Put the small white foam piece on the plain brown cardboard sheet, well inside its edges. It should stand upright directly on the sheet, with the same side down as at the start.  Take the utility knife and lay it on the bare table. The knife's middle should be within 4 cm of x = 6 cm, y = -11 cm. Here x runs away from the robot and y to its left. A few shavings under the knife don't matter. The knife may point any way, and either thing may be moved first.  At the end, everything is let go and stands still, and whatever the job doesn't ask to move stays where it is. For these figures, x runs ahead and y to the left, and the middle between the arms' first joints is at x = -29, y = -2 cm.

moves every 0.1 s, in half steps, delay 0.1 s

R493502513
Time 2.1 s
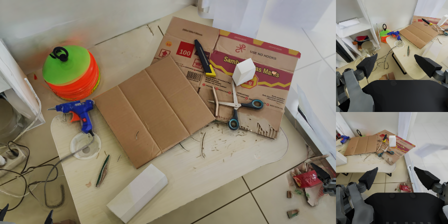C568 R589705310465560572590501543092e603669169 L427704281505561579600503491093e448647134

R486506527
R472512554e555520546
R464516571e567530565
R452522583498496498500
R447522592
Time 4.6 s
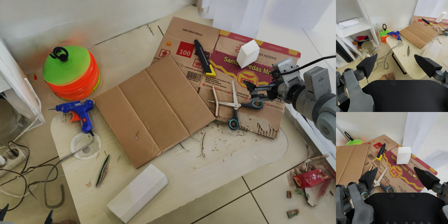C568 R559725374460561568586501551092e634677244 L427704281505561579600503491093e448647134

R512530579
R500540576498498498500
R485546561498498500494
R482542553498500500494
R483538533498502500493e477502538
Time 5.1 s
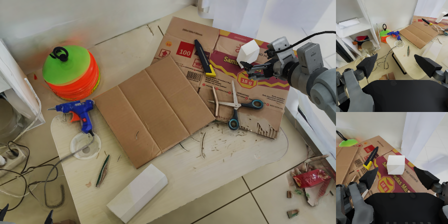C568 R559733393458561567585500553089e630675260 L427704281505561579600503491093e448647134

R486526523e488496529
R497518510498500498460
R500508504498500500460
R498504500500500500466
R498504498500500500485
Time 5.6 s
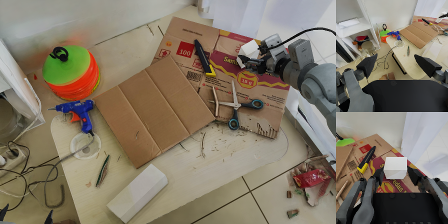C568 R557736396458561567585499553053e627675265 L427704281505561579600503491093e448647134

R498504498500500500495
R498506498
R498504498
R498506498
R498506498
R498506498
R498504498
R498504498
R498504498
R498504498
R498504498
hold
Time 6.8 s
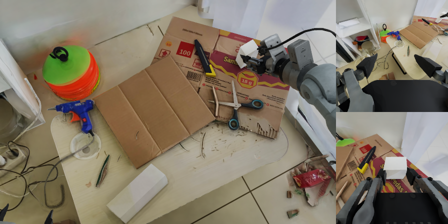C568 R557736396458561567585499553045e627675265 L427704281505561579600503491093e448647134

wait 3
R500484500
R500468500
R479442490
R460430479
R423442460e502500498
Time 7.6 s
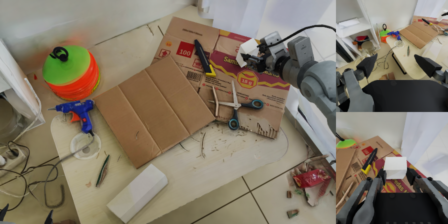C568 R554729393460562567585499552045e627676264 L427704281505561579600503491093e448647134

R404462448502500502500e490510497
R390482437
R386488437500500502500
R389494435
R389494435500500504500e458528501
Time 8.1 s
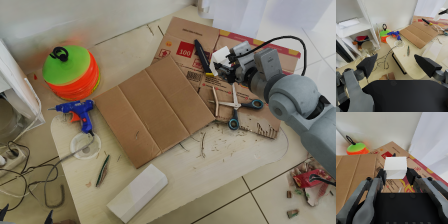C568 R533724382461562568586499550045e622681263 L427704281505561579600503491093e448647134

R392494438500502502500e459522507
R390492439
R386490439500500504500
R392494440
R395504436e439522505
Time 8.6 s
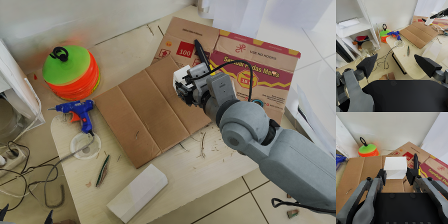C568 R507724367462562569588500548045e608689262 L427704281505561579600503491093e448647134

R396510440500500500500e441516512
R415528453
R435544463
R475550484e497494518
R490544493e512484529
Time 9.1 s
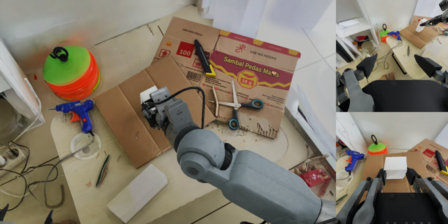C568 R487730355462561569588501548045e596693262 L427704281505561579600503491093e448647134

R506526506
R504518504
R502506502e509490517
Re509490517
R504498504
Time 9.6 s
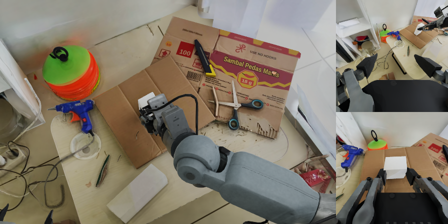C568 R486736355462562569588500548044e597691266 L427704281505561579600503491093e448647134

hold
hold
hold
hold
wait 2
R500500500500500500519
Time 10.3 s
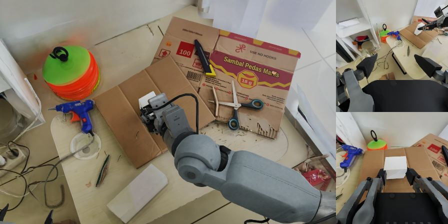C568 R486736355462562569588500548044e598690267 L427704281505561579600503491093e448647134

R500500500500500500519
R500498498500500500534
R500498498500500500525e512482527
R502482494500500500520e518478531
R506464494502498500510
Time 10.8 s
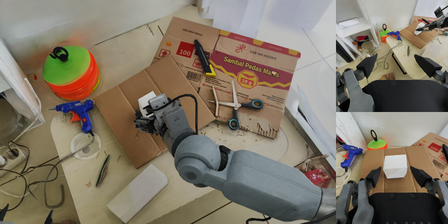C568 R487735355462562569588501547080e599689269 L427704281505561579600503491093e448647134

R507436487498498500500
R517418483
R535404511490502495500e519470538
R556412534483504491500e521452564
R570434578483508489500
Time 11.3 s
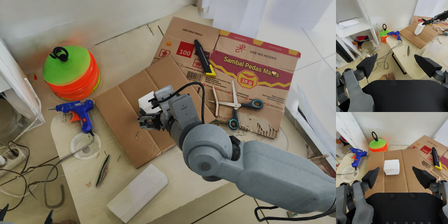C568 R495719354466570563588501547086e604680278 L427704281505561579600503491093e448647134

R573474590479508488500
R582504603475512484490e530378607
R586512607475512482490e520364604
R582524607475512482478
R582536603473514482483
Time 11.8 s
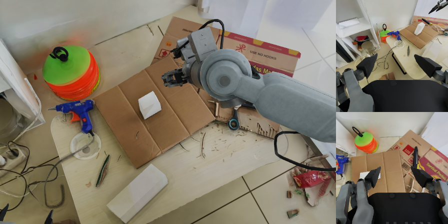C568 R511719375478586546592502540074e607655300 L427704281505561579600503491093e448647134

R575556590473512484478e466368572
R572568586477510486486e443374566
R563576567483510487491
R552572554489508487500
R526558526492504493500
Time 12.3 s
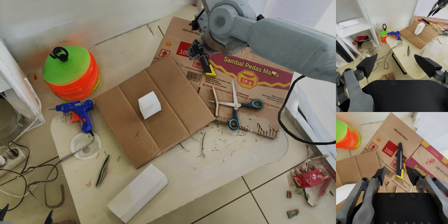C568 R524735391489595528595502532053e599632313 L427704281505561579600503491093e448647134

R521540520
R509520509e486490505
R502512498e492486505
hold
hold
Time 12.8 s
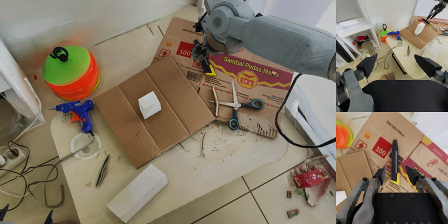C568 R527740393491596528595500531053e593630315 L427704281505561579600503491093e448647134

R496500500
R496500500
hold
hold
hold
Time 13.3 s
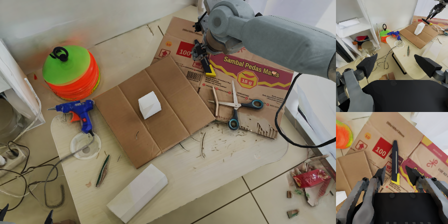C568 R527740393491596528595500531053e593630315 L427704281505561579600503491093e448647134

hold
R500506500
R500510500
R500514498
R502516496e488480505
R502516496e485474507
R508510503
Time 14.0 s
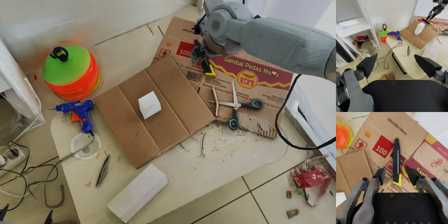C568 R526743393490596527595501531053e591629316 L427704281505561579600503491093e448647134

R504510502502498498500
R500512500
R500516496e486488505
R502516496e484484505
R506512500
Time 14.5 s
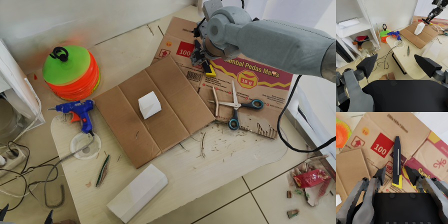C568 R526745393490595528595501532053e589627317 L427704281505561579600503491093e448647134

R506514498
R500500500
R500500500500500500500
hold
hold
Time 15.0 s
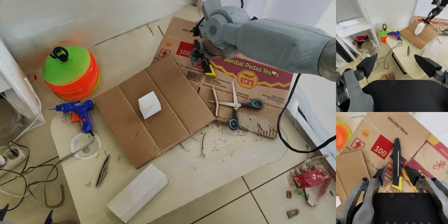C568 R526745394490595529595500532053e587626317 L427704281505561579600503491093e448647134

R504500498500500500460
R504498498500500500460
R502498498500500500466
R502498500500500500484e496490502
R502498500500500500490e494490502
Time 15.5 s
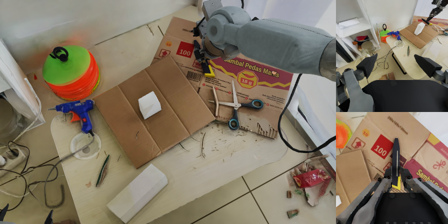C568 R526745393489595529595501532020e587625317 L427704281505561579600503491093e448647134

R500498502500500498490
R496498500500500500490
hold
hold
hold
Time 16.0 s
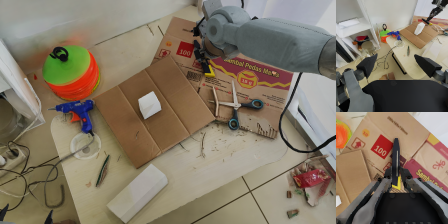C568 R526745394490595529595500532020e588623317 L427704281505561579600503491093e448647134

hold
R502484500
R500468500
R502446480
R499434456500504500490
R496448419500510500490e551448492
R492468393498512502490e551462488
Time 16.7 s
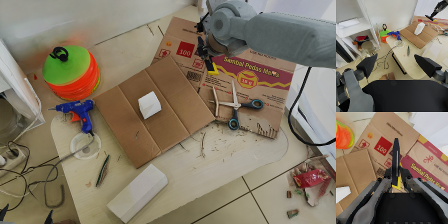C568 R528734389492595530596500528020e594617316 L427704281505561579600503491093e448647134

R496492373496514500490
R500502376498518500490
R494504373498518500490e545528485
R498504373496518500490e545544483
R494506373496520502490
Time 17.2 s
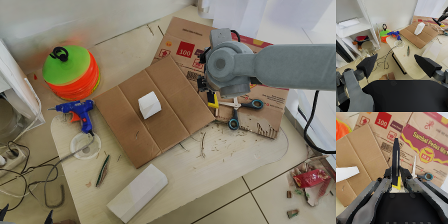C568 R529732361498595531599499511020e605616313 L427704281505561579600503491093e448647134

R494504375498520502490
R496506373498518502490e521546488
R500508374496516502490e519554485
R498514373496514502490
R497518379498510502490
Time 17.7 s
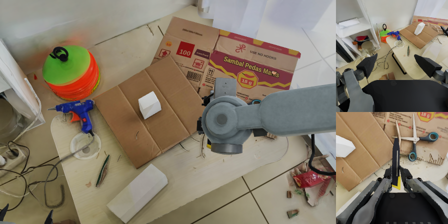C568 R529733330503595530599500490020e610626310 L427704281505561579600503491093e448647134

R498536402
R500552422
R501550458
R500542480
R500528498
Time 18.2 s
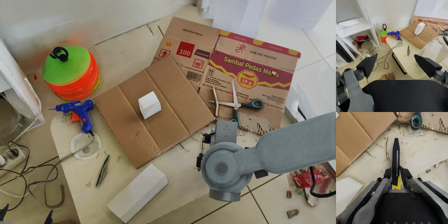C568 R529742315503596529599501489020e608633310 L427704281505561579600503491093e448647134

R500520498
R500510498e487494507
R500504498e489492507
R500500502
hold
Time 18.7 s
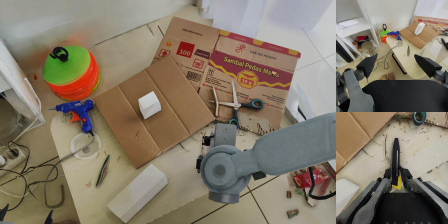C568 R529745315503596529599500489020e606633311 L427704281505561579600503491093e448647134

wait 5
R500504500
R500506500
R500506500500500500514
R500504500500500500514
R500502498500500500512
R498502498500500500505
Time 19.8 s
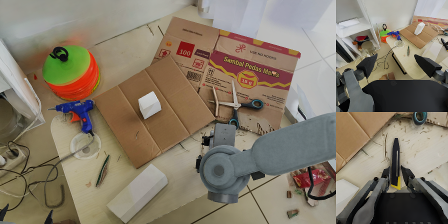C568 R529746315503596529599500488032e606634311 L427704281505561579600503491093e448647134

hold
hold
hold
hold
R500500498500498500518
R500498498500498500518
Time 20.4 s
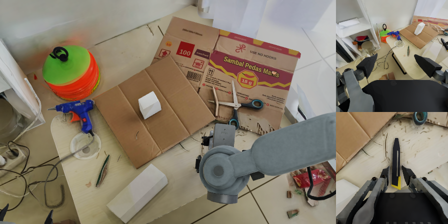C568 R529746315503595530599500488035e606633311 L427704281505561579600503491093e448647134

R500486498498500500518
R500474498498500500509e500476506
R498448502500500500509e506464506
R500432502502498500507
R498418502502498502510
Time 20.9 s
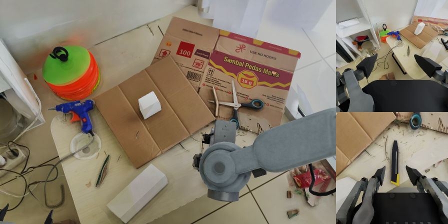C568 R529740314504596529599499488056e606629311 L427704281505561579600503491093e448647134

R498412500500500502508
R496420502500500502505
R494434504
R498464502
R498486500
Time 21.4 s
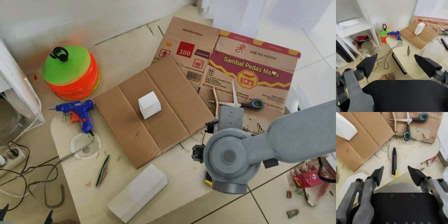C568 R529722315503596529599500488065e610620311 L427704281505561579600503491093e448647134

hold
hold
hold
hold
hold
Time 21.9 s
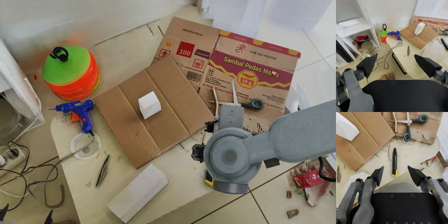C568 R529722314503596529599500489065e610620311 L427704281505561579600503491093e448647134

hold
hold
hold
hold
hold
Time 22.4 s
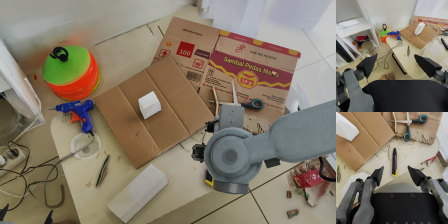C568 R529721314503596529599500489065e610620311 L427704281505561579600503491093e448647134

hold
hold
hold
hold
hold
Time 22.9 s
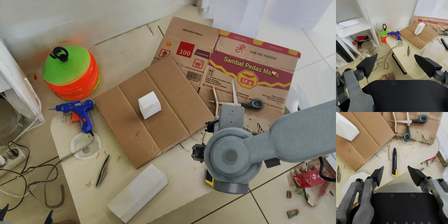C568 R529721314503596529599500489065e610620311 L427704281505561579600503491093e448647134

done
